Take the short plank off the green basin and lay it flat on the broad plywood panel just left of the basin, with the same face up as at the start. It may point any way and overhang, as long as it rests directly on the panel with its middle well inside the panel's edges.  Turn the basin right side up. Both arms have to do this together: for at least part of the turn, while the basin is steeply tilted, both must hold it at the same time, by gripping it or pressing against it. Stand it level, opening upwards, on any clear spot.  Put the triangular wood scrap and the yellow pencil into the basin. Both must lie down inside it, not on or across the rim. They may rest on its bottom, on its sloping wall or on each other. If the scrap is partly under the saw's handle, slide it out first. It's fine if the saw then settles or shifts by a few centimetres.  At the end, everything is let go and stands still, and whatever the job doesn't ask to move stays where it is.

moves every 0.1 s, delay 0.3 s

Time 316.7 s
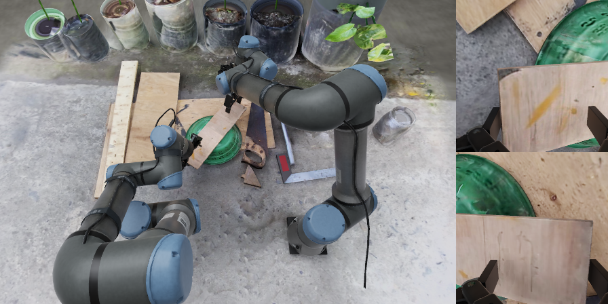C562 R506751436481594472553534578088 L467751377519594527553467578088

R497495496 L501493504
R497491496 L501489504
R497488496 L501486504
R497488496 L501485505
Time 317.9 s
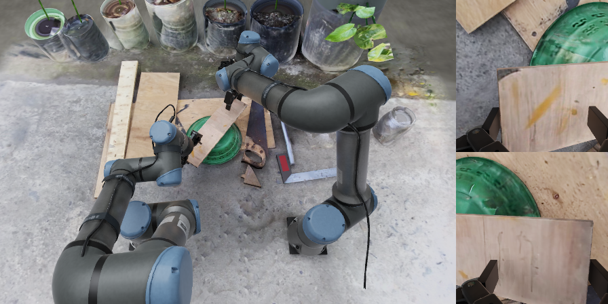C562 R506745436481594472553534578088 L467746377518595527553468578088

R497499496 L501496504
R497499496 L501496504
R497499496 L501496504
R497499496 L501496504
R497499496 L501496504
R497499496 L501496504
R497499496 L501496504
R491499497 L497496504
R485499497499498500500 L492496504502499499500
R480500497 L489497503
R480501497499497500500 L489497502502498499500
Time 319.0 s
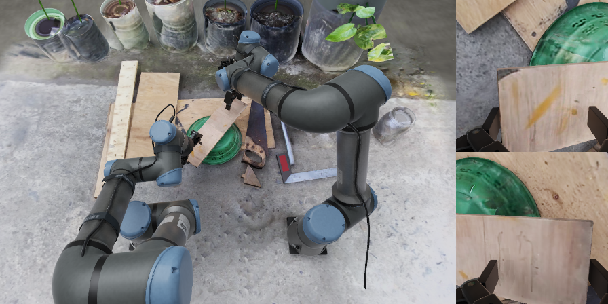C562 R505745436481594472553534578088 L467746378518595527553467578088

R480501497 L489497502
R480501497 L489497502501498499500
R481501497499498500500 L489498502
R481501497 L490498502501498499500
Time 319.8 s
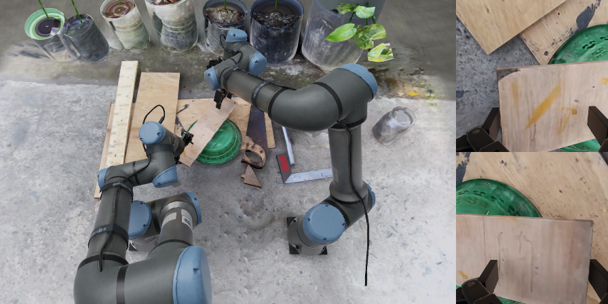C562 R494745438483594472550533580088 L458746377518594528549467580088

R480501496 L488498502502498499500
R480501497499497500500 L489498502
R481501497 L489497502501498499500
R482501497 L489498502
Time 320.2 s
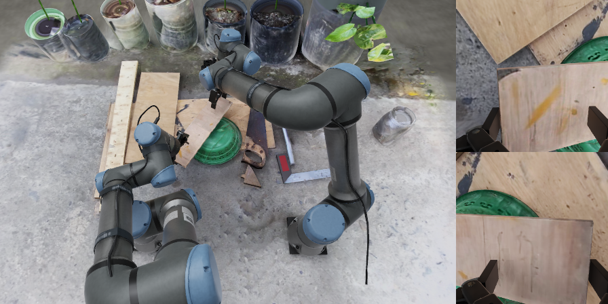C562 R488746438483594472548533582088 L453746377517594528548467582088

R482501497499498500500 L490497502501498500500
R481501497 L489497503
R480501497499497500500 L489498502502498500500
R480501496 L488498502501498500500
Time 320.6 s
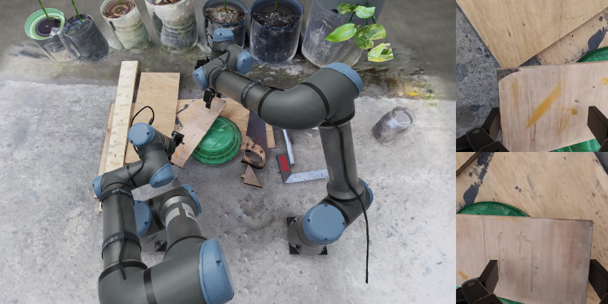C562 R482746439484594471546533582088 L449746377516594529546467583088

R481501497498497500500 L489498502
R481501497 L489498503501498499500
R481501497499498500500 L488497503
R482501496499498501500 L489497503502498499500
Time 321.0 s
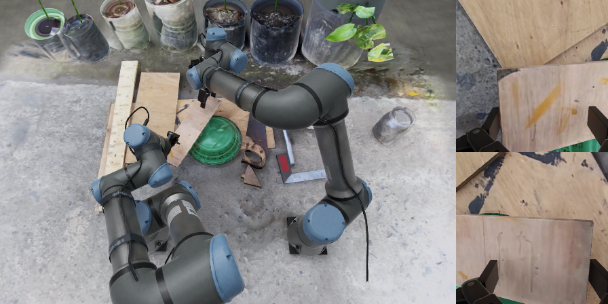C562 R476746439485594471544533584088 L445747377515594529544467584088

R481501496 L489498502501498500500
R481501496499498500500 L489498502
R480501496499498500500 L489498502501498500500
R481501496499497500500 L488498502
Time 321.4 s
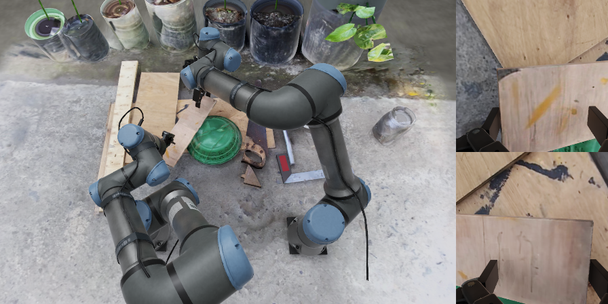C562 R470746440485594470541534585088 L440747377515594530541467585088

R481501497 L489498503502498499500
R480501496499498500500 L489498502
R480501497499498500500 L489498502501498500500
R481501496 L489498502
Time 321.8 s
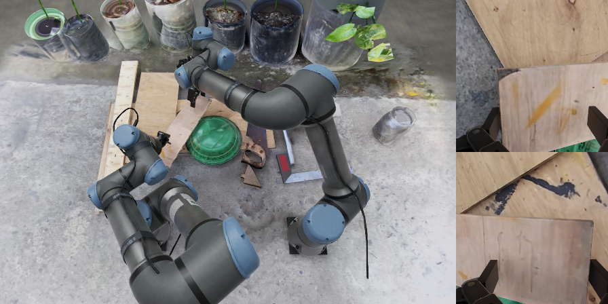C562 R464746441486594470539533586088 L435747377514594530539467586088

R482501496499497500500 L489498503501498500500
R482501496 L488498503
R481501497 L488497503501498499500
R480501496499498500500 L488497503501498500500
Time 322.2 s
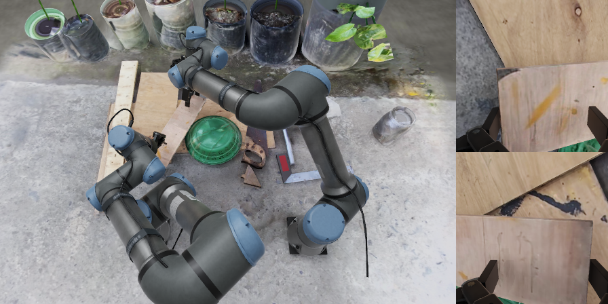C562 R459747441486594470538533586088 L431747377513594530538467586088

R480501496 L488497503
R481501496499497500500 L488498502501498500500
R481501496 L487498502
R482501496499497500500 L489498503502498500500
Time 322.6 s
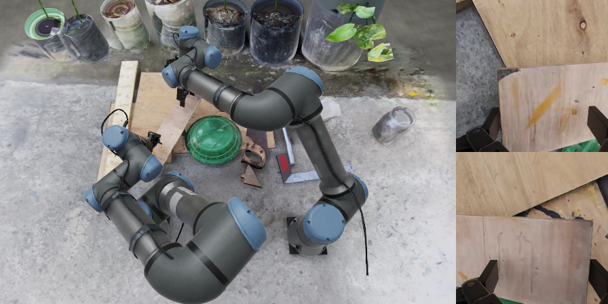C562 R453747442487594469536533587088 L427747377513594530536467587088

R482501496 L489498503
R482502496499498500500 L489498503502498500500
R481502496499498500500 L489499502
R480502496499497500500 L489499502501498499500
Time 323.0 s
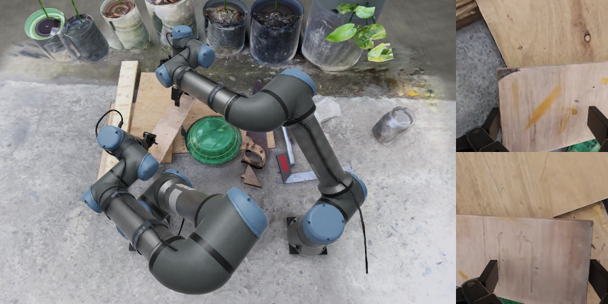C562 R446747442488594469533533588088 L422747377512594531534467588088

R480501496499497500500 L489499502501498499500
R481502496 L488498503
R482501496499498500500 L488498503501498500500
R482503496 L489499503
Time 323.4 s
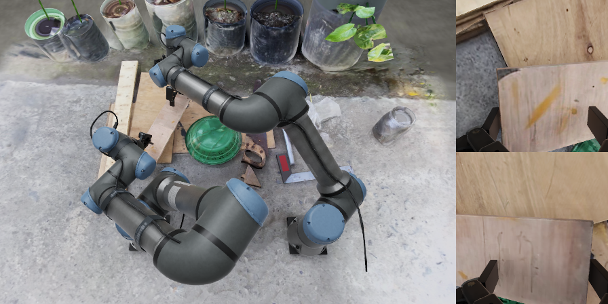C562 R441747443489594469531533589088 L418748376512594531531467589088

R482503496499497500500 L489500503501497500500
R484504496 L491500502
R485505495 L491502502
R486508495499498500500 L491505502
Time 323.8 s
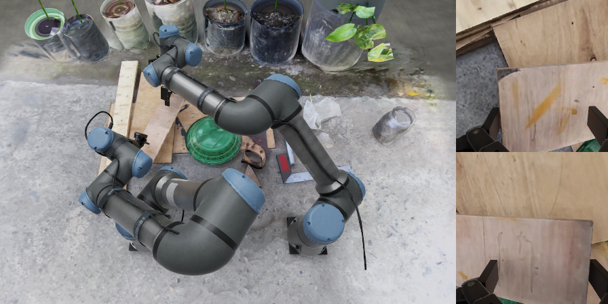C562 R435748444490594468529533590088 L414748377511594532529467590088

R488511495 L492509503501499500500
R490513495 L494511503
R493516495 L497513503
R495517495 L499514502
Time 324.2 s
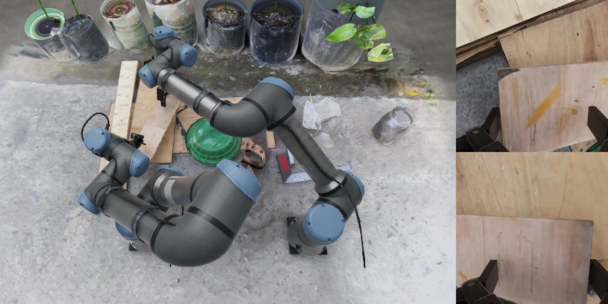C562 R431750444490594468528533590088 L411750377510594532528467590088

R496514495 L500511502
R497512494 L500510502
R497511494 L500509502
R498511494 L500509502
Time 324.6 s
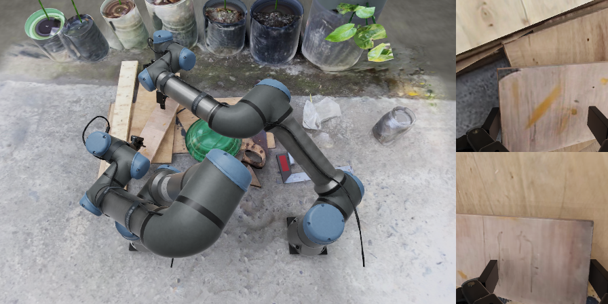C562 R430755444490594468527533590088 L410756377510594532527467590088

R497510495 L500507503
R497507495 L500503503
R497504495 L501500503
R498501497 L500498499
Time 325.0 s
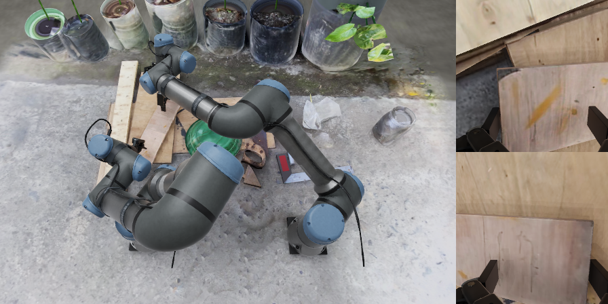C562 R430758444490594468527533590088 L410759377510594532527467590088

R499501500 L499498496
R500500503 L497496494
R501500506 L497495493
R502495505 L498490496
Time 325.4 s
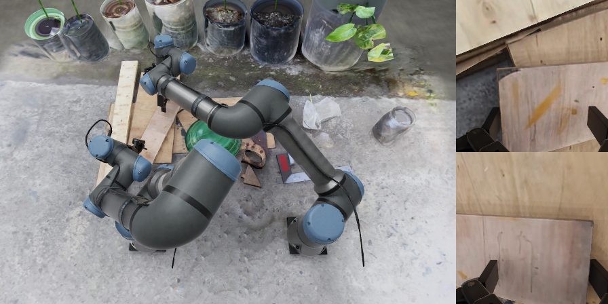C562 R430759444490594467527534590088 L410759376510594532527466590087

R502490503 L499486500
R501488502 L499484502
R501486502 L500485503
R501485501 L500485504
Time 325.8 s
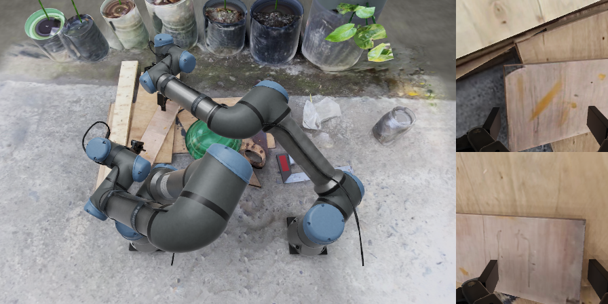C562 R430758445491594467527534590088 L410756374510594532527466590087

R504485499500502500500 L501486507
R504484499500504501500 L501487509
R506486498500508500500 L502489511
R507487498500511500500 L502490513
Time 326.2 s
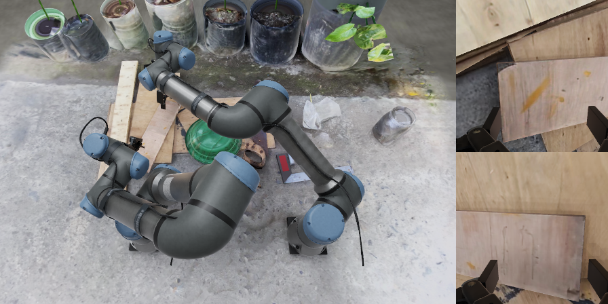C562 R431753445490594467528534590088 L410751376510594532527466590087

R508487497500513500500 L502491514
R509487497500513501500 L502491514
R510488497501513500500 L502491514
R508490498501510500500 L502493510
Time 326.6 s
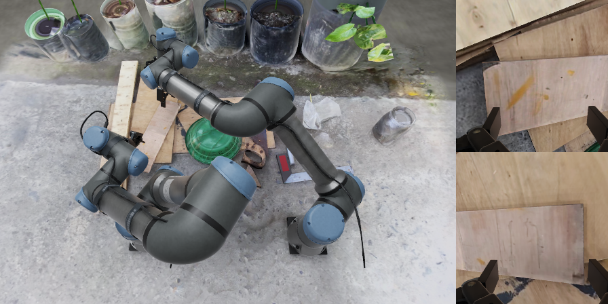C562 R433750444486594468540535585088 L411748381510594532527466590087

R507491497501510500500 L502493510
R508491497500511501500 L502492511
R510489496500513500500 L502490514
R508490498500510500500 L501493511
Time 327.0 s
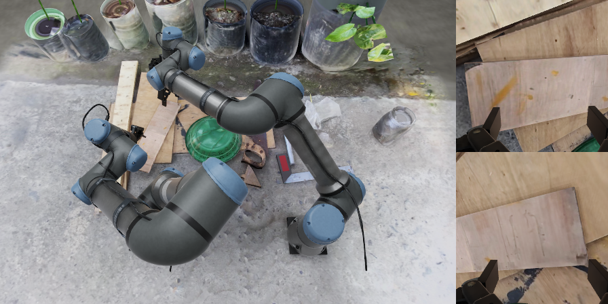C562 R436747442482594471551534579088 L412745385510594532527466590087

R507491497500510500500 L501493511
R508490497500511501500 L502493512
R510488496500513501500 L503490514
R508490498501510500500 L502493510
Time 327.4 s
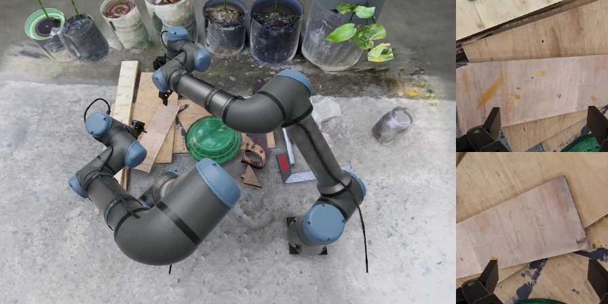C562 R438745441479594473560534572088 L413743388510594532527466590087

R508491498501510500500 L501493510
R509491497500511500500 L501492511
R510489495500513500500 L502490515
R507491498500510500500 L502493511
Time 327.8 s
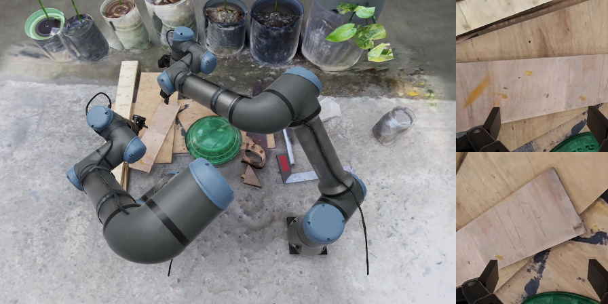C562 R442742440474594477571534562088 L414740393510594532527466590087

R507491498501510500500 L502493511
R508491497500511500500 L502492511
R510490496500512500500 L502491513
R506493498500507500500 L501495508
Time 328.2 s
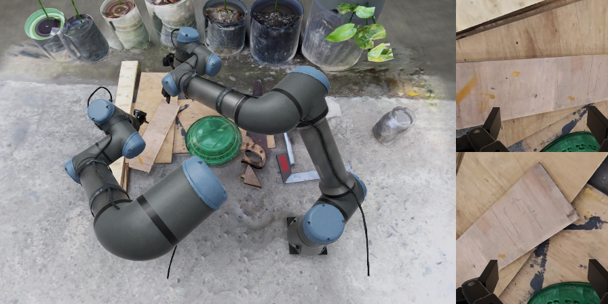C562 R444740439472594480578534553088 L415738396510594532527466590087

R503496500501503501500 L500497504
R501497501
R501497500
R501498500
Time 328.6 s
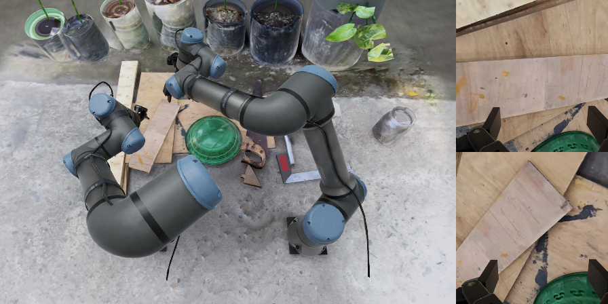C562 R446738437470594483583534545088 L416736399510594532527466590087

R501498500
hold
hold
hold
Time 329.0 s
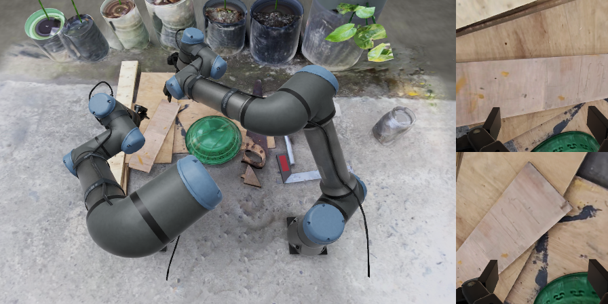C562 R446737437470594484583534544088 L416736400510594533527466590087

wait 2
R500500499500501499500
R501501496500502498500
R501502491500505497500
R502503486500507496500
R503503483501510495500
R505504479502512495500
R506504476503515494500
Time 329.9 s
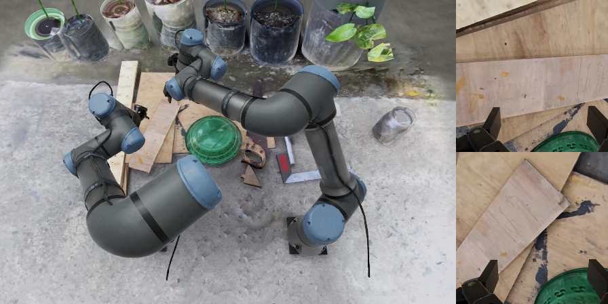C562 R447738435472595486586532540088 L416736400510594533527466590087

R508505473503517494500
R510505471503519494500
R512505470504520495500
R514505469505521495500
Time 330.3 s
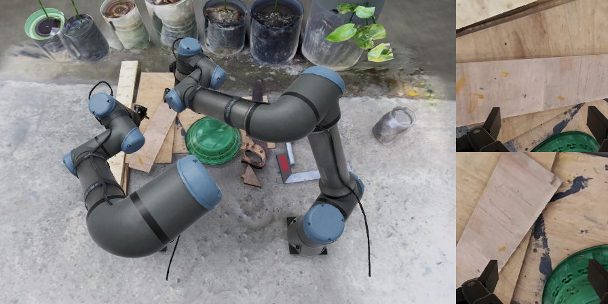C562 R449739427477597493594524524088 L416736400510594533527466590087

R516505469506522496500
R519505470507523497500
R521504470507524498500
R523503472507524499500
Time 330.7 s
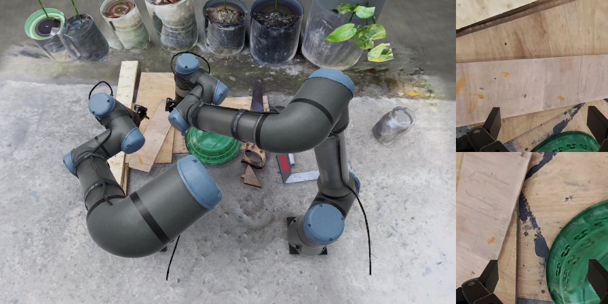C562 R454741415483599504599517499088 L416736400510594533527466590087

R524503473508524501500
R525503475508523503500
R525503477508522504500
R526503479508521504500
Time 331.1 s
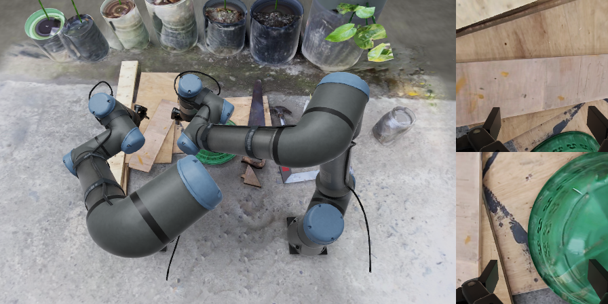C562 R464743404488597520593518468088 L416736400510594533527466590087

R525503481508520505500
R524502484507518506500
R522501487506516506500
R520501489506514506500
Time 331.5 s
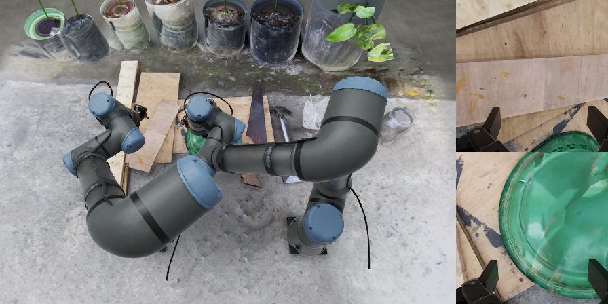C562 R473744396490594533580527446088 L416736400510594533527466590087

R518501490505512505500
R514501492504510505500
R510500495503507503500
R506501497502504502500
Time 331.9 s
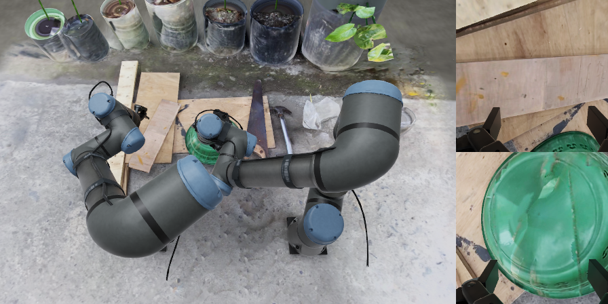C562 R480744392490591540568536436088 L416736400510594533527466590087

R502500499
hold
hold
hold
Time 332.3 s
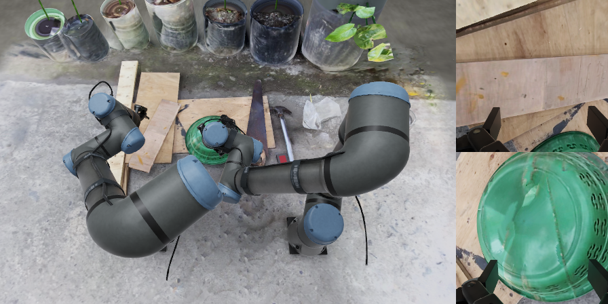C562 R483744391490589544563540433088 L416736400510594533527466590087

hold
R500501499500501501500
R502504496502504502500
R504508493505507503500
R505511490508510504500
R507511488510513507500
R509511487511514509500
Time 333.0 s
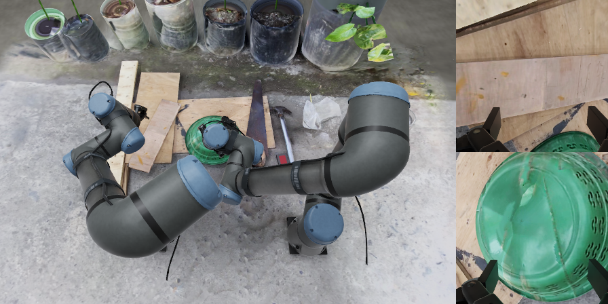C562 R483745390490588546559543432088 L416736400510594533527466590087

R510509487512514512500
R510505488512514514500
R510503489512513515500
R510500491511511514500
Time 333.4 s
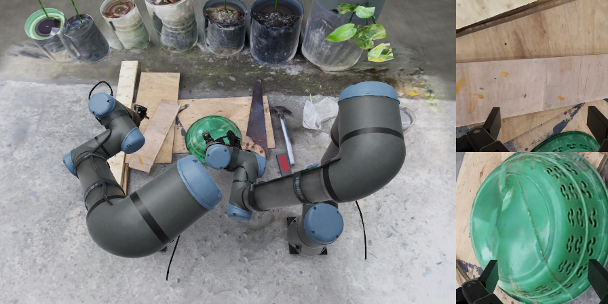C562 R486749385490580560542558430088 L416736400510594533527466590087

R509498492509508513500
R507497494507506511500
R504498496504503507500
R502499499502501503500
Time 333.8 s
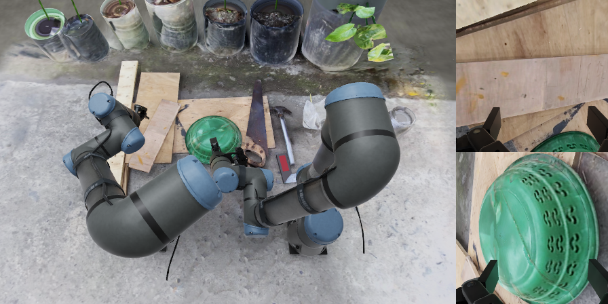C562 R489749382486568572520573435088 L416736400510594533527466590087

hold
hold
hold
hold
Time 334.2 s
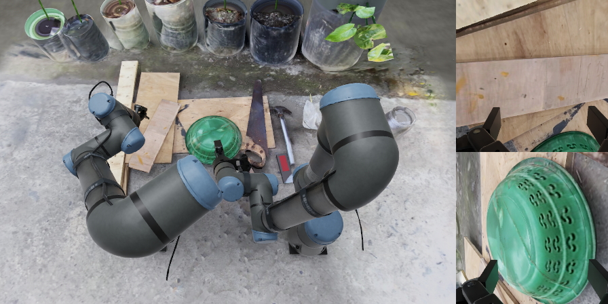C562 R490748381484564575514577437088 L416736400510594533527466590087

R500506501 L501499501502503502500
R500512501 L502497503503506504500
R500517501 L503497504504508505500
R500517501 L503497505504508505500
R500512501 L502498503503506504500
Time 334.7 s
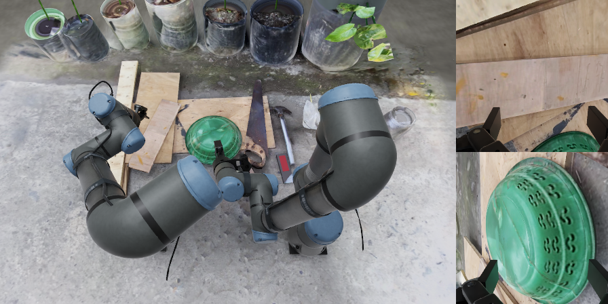C562 R490750381484564575514577437088 L416735400509594534531465588087

R500510501 L502498503503505503500
R500509501 L502498502503505503500
R500511501 L502498503504507504500
R500510502 L502497504504508505500
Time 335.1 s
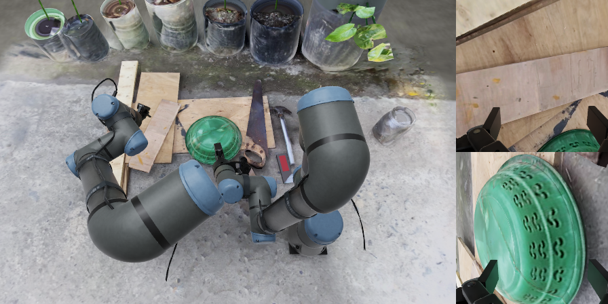C562 R490755381484564575514577437088 L417734401507592537540463584087

R499508503 L503497504504508505500
R499507505 L503497504504508504500
R498504506 L503497504504507504500
R498502508 L503497504504507505500
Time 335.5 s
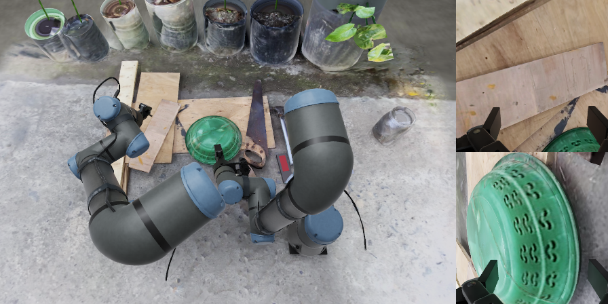C562 R490759382484564575514577437088 L417733403505591542550462578087

R498498508 L503497504504507505495
R498496507501500501500 L503497504504508505495
R498491504504500502500 L503497504504508505494
R499486501507500502500 L502497504504508505500
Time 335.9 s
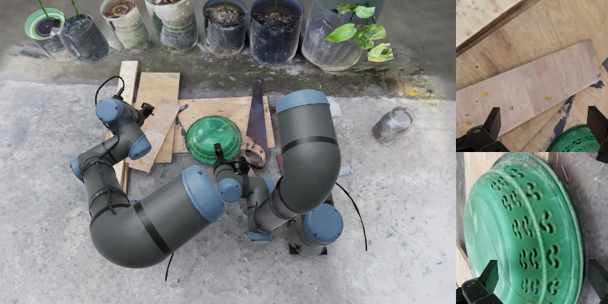C562 R490760384484564575514577437088 L418732404504589546559461571087

R500483499508500502500 L503497504504508505500
R500482499508500502500 L503497504504508505500
R499487500506500502500 L502498503503506504500
R499487500505500501500 L502498503503507503500
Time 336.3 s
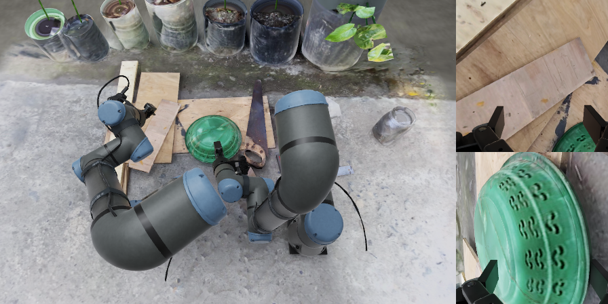C562 R489755385483558579513581443088 L419730406504586550568461562081

R500486501505500501500 L503498504503507504500
R500483501506500502500 L503497504504508505500
R500483501506500502500 L503497504504508505500
R499487501504500501500 L502498503503506503500
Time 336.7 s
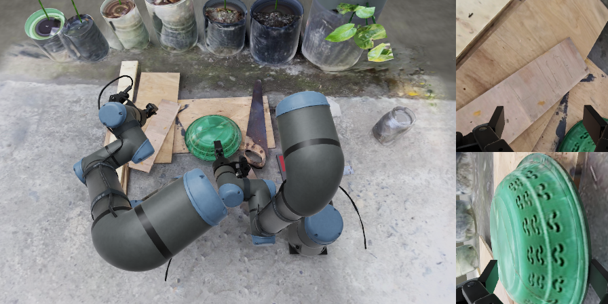C562 R489750385482552584511585449088 L420729407504584554576462554081

R499487502 L502498503503506504500
R499486503501500501500 L502498504504506504500
R498483503 L503497504504508505500
R498483504 L503497504504508505500
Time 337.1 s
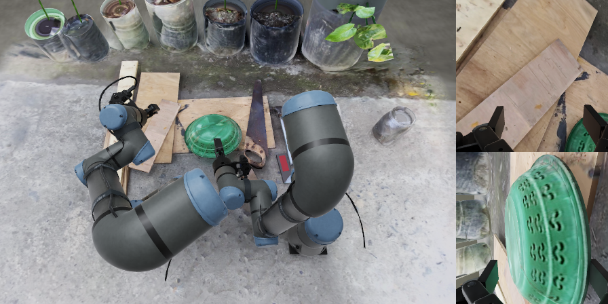C562 R489745386482547586510588454088 L421728409504582558583465544081

R499487503 L502498503503506504500
R499487504 L502498503503506504495
R499487504501500500500 L502498504504507504495
R498484506 L503497504504508505500
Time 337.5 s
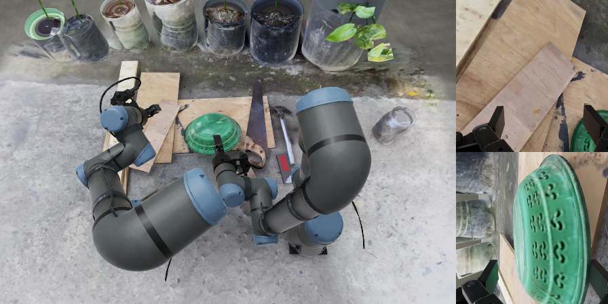C562 R489739387481546587510589455088 L422726410504579561588468535081

R498484506 L503497504504508504500
R498488505 L502498503503506503500
R498489505 L502498503503506503500
R498488506 L502498503503506504500
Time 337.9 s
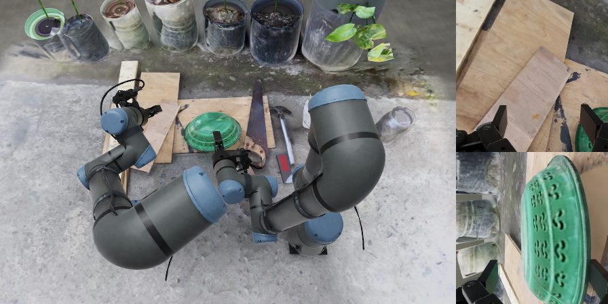C562 R488735389481545587510589456088 L422725412506576564592471526076

R498484507 L502497504504508505500
R498485507 L502498504504508505500
R499488506 L502499503503506504500
R498489507 L502498503503506504500
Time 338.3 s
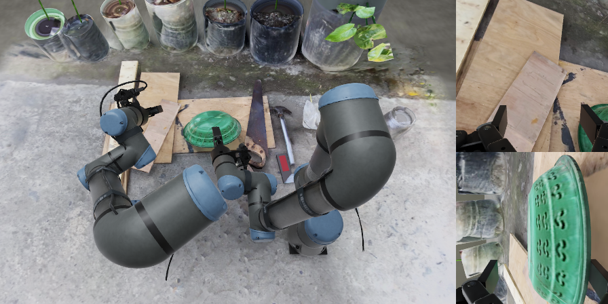C562 R488730391481545587510589456088 L423724413507574567595475517076

R498488508 L502498503504507504500
R497486510501500501500 L503497504504508505500
R497486510 L503498504504508505500
R498490508 L502498503503506504500
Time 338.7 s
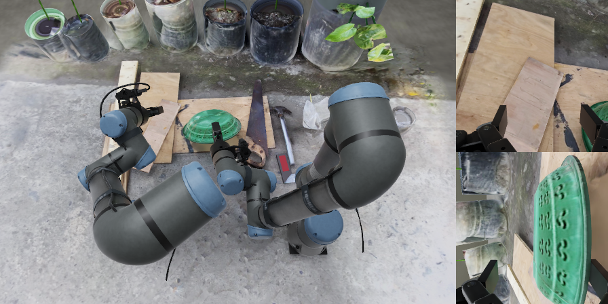C562 R487726394481545587510589456088 L424723414509571570598480507076

R498491508501500500492 L502498503503506503496
R497490509501500501492 L502497503503506504500
R496488512502500501493 L503497504504508505500
R497488512 L503497505504508505500
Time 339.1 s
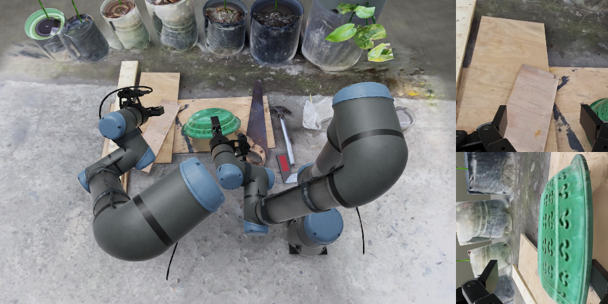C562 R487722397481544588510590457087 L425722416512568572599485498076

R498492509 L502499503503506503500
R497493510501501500489 L502498503503506503500
R497493511502500500489 L502497503504507504500
R496491514502500500489 L503497504504508505500
